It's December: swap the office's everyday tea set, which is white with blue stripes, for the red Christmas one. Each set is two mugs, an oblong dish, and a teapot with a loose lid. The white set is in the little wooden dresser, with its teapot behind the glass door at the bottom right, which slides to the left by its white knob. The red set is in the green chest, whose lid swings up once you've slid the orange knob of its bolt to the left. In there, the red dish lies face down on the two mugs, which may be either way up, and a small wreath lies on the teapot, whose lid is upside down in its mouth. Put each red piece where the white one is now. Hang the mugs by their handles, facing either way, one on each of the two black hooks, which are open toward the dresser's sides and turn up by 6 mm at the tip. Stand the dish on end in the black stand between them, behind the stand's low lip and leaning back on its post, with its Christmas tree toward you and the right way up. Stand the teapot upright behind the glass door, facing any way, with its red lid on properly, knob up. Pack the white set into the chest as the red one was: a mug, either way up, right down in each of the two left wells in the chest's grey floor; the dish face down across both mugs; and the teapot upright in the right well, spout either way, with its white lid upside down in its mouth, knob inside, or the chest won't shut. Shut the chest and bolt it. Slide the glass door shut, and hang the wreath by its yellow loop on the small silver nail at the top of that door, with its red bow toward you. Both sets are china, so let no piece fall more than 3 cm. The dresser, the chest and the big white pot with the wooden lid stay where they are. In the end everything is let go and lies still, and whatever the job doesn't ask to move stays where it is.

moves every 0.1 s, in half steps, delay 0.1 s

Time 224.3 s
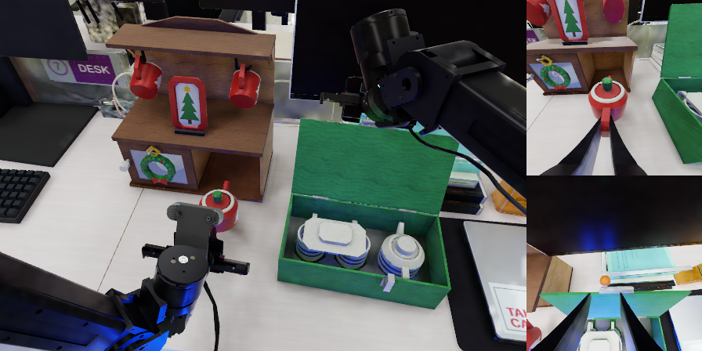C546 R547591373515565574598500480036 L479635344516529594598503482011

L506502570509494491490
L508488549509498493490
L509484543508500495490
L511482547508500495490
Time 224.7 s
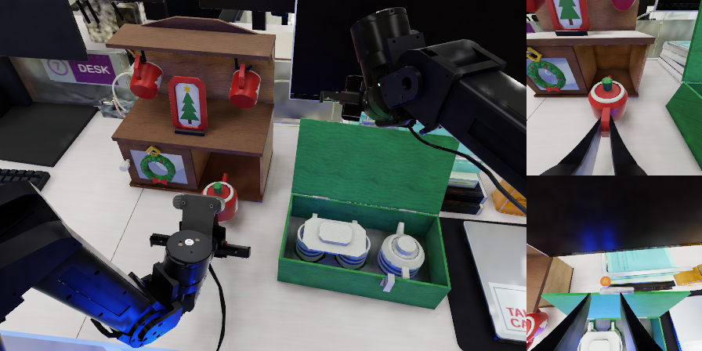C546 R547590373515565575598500480036 L479639354514528595599502485011

L511484549508500495490
L508486531506500495490
L507486525
L505484526
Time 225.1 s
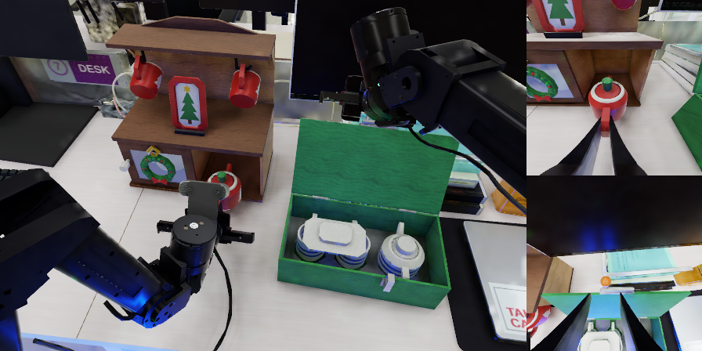C546 R547590373515565575598500480036 L480639361514527595599501485011

L505486526
L504486522
L506486519
L506484519
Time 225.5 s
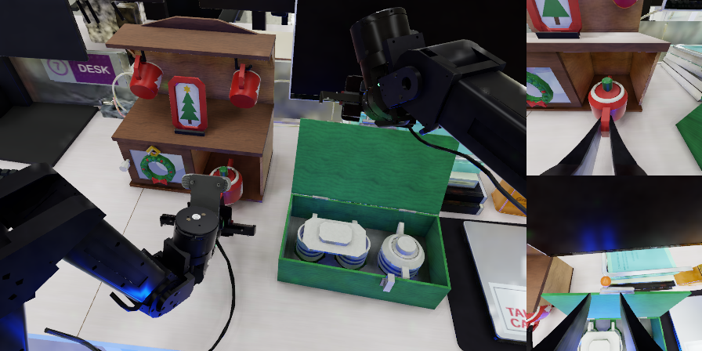C546 R547590373515565575598500480036 L481639365514528595599501485011

L504484522
L504486520
L503486512
L503484506
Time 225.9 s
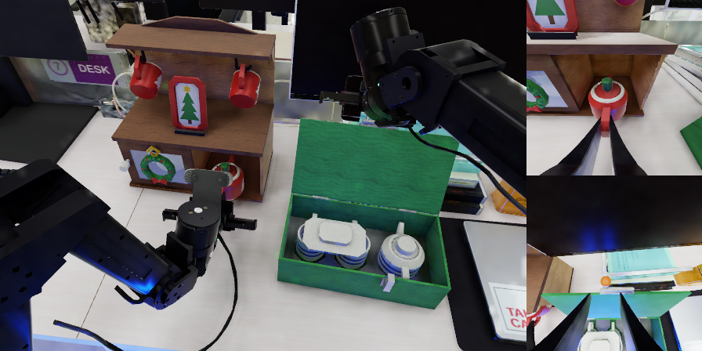C546 R547590373515565575598500480036 L481639368514528595599501485011

L503482506506500497490
L503482506506500497490
L503482506506500497490
L502484504506500497490
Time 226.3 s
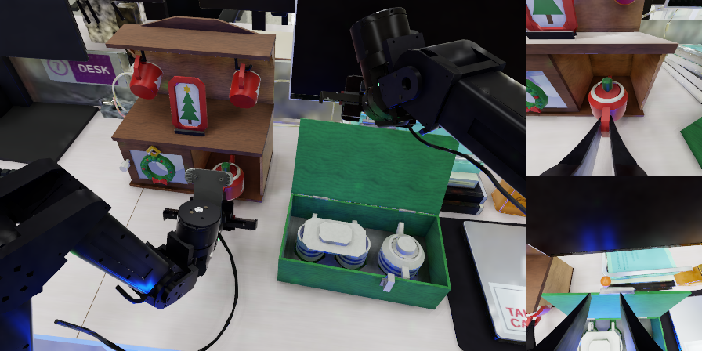C546 R547590373515565575598500480036 L481639368514528595599501485011

L500486504
L500490502
L500494500
L502496500
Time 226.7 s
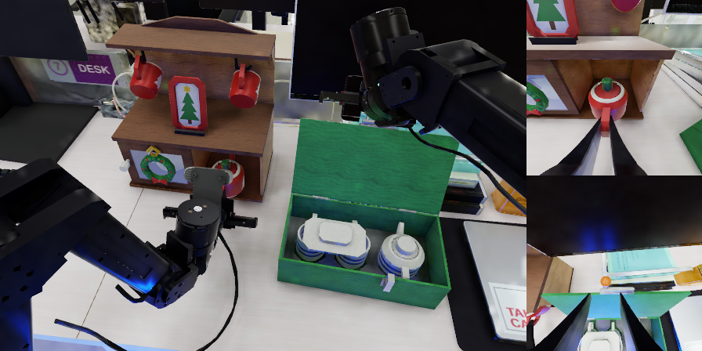C546 R547590373515565575598500480036 L482638368515526596599500485011

hold
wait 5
R504514516 L503500526
R505526530 L508500551
R504530538 L507506560
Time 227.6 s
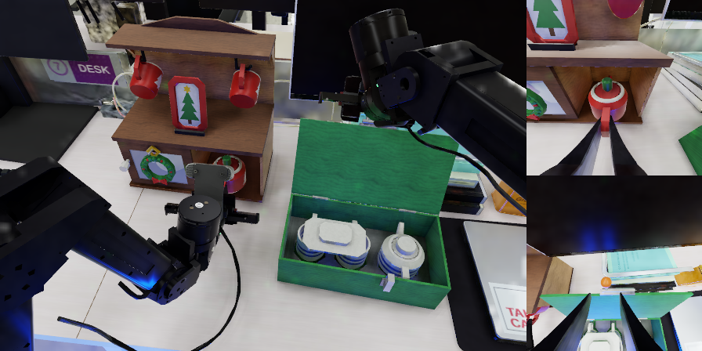C546 R547592375515565574598499481036 L483636372515523596599499485011

R506524534 L505516548
R505514528 L506516538496504502490
R502506518 L506514521
R501500510 L506514517
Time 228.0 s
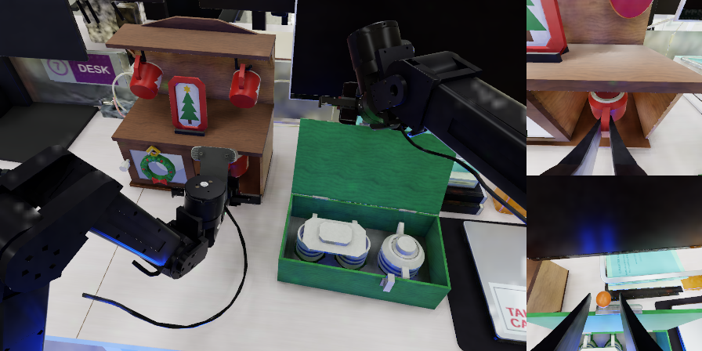C546 R548597380516566574598499480036 L484636381514523596599499485011

R501494506 L506514517
R500496504 L504514518
L502514516
L502514514
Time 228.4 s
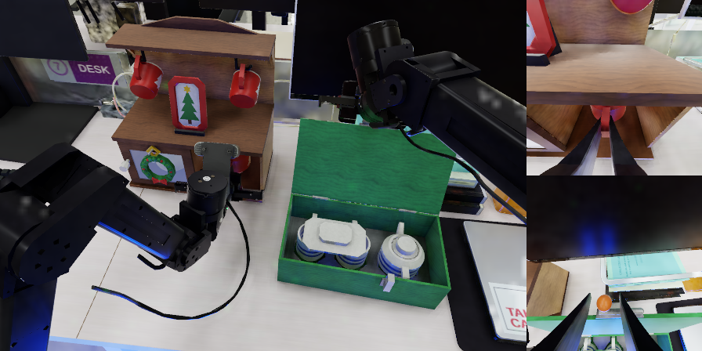C546 R548597381515565574598499480036 L484637384515523596599499485011

L501518510
L500524504
L502524502
L502514502
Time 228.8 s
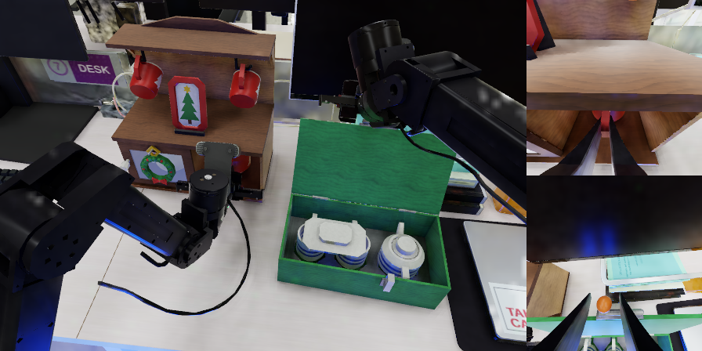C546 R548597381515565575598500480036 L484639386515524596599500485011

L502506502
L502504500
L502506500
L500504500
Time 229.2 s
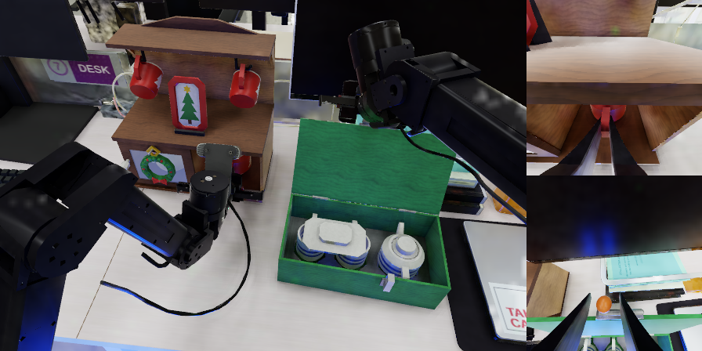C546 R548597381515565574598500480036 L485640386515524596599500485011

hold
hold
R500498500500498500472 L500502500500500500522
R500498500500498500472 L500502500500500500522
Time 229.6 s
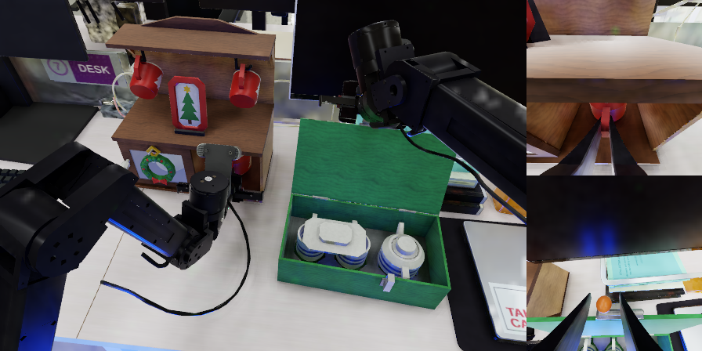C546 R548597381515565574598500481030 L485640386515524596599499484013

R500498500500500500485 L500504500498500502516
R498498500500500500492 L498514496494500505500
R500498500500500500492 L498514496494500505500
R500498500500500500492 L498510498
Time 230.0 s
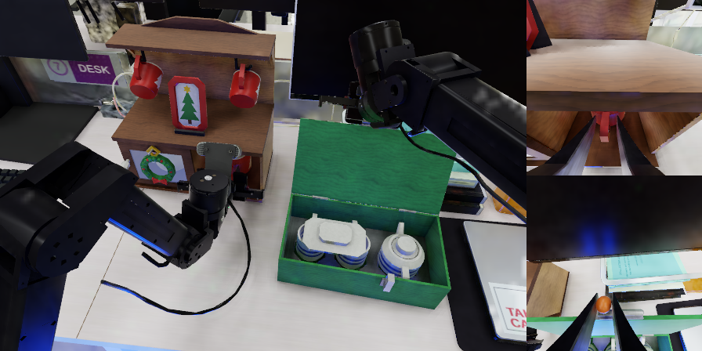C546 R548597381515565574598500481018 L485639386516523596599499484031

L500506498
L500504498
hold
hold
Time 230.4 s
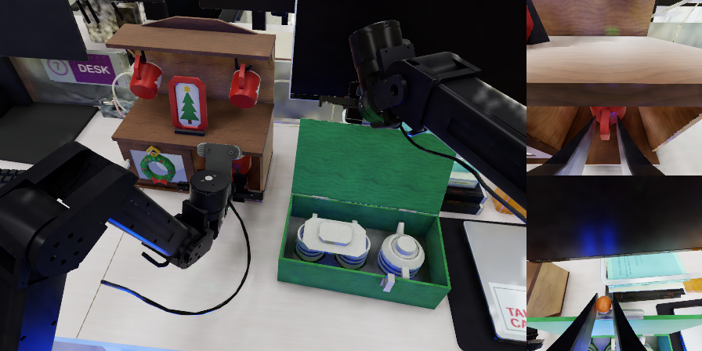C546 R548597381515565574598500481018 L485640386515524596599500484031

hold
R495488470498500500490 L495498472
R490478445496500502490 L492496447
R490480445 L493486458
R489486441494500501490 L494478460504498496500
R487488433 L485482451
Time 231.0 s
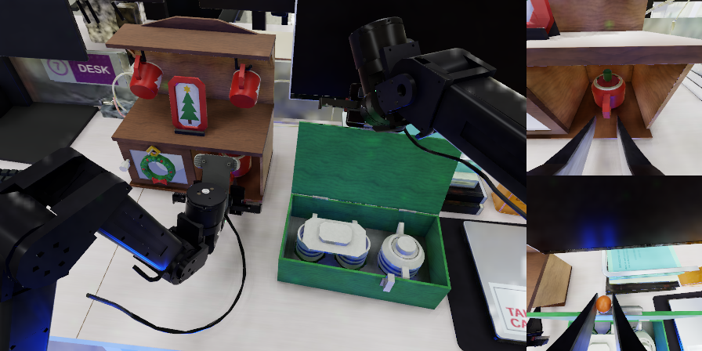C546 R547594374514566573598500482018 L483641378515526595599502484031

R486490429494500501490 L483484454
R486496429492500501490 L463482474
R486504427492500503490 L439482493
R486506425494500503490 L430480500506500497500
